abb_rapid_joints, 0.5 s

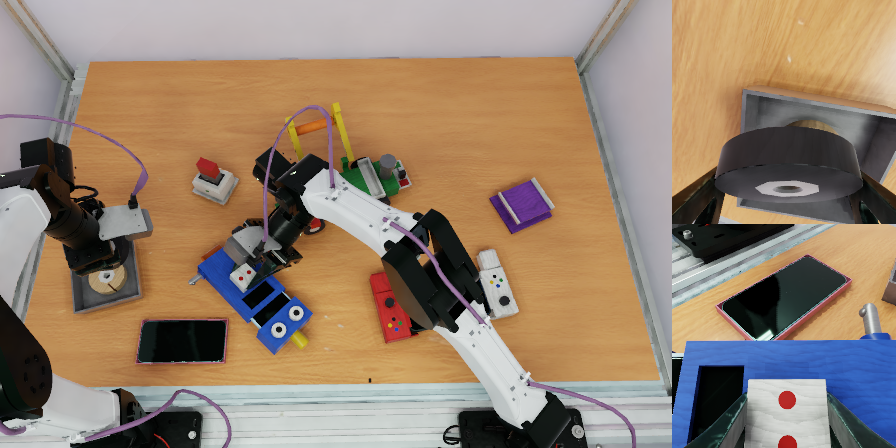R joints 44 147 123 -63 -60 -91, 250 147 66, -59 63 -50, 70 71 6, 36. L joints 14 95 67 -58 1 81, 294 383 84, 6 0 -100, -92 -40 -6, 64. Camera 0 -3 863, 40 -1 -92, -1 -100 1
T_ROB_R: MoveAbsJ [43.8,147.0,123.4,-63.5,-60.3,-90.9], vmax, fine, tool0;
T_ROB_R: g_MoveTo 35.8;
T_ROB_L: MoveAbsJ [14.2,95.4,66.9,-58.0,0.6,81.0], vmax, fine, tool0;
T_ROB_L: g_MoveTo 63.5;

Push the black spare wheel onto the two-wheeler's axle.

T_ROB_R: g_MoveTo 20.5;
T_ROB_L: MoveAbsJ [17.1,80.9,53.5,-51.8,18.7,73.4], vmax, fine, tool0;
T_ROB_L: g_MoveTo 48.5;
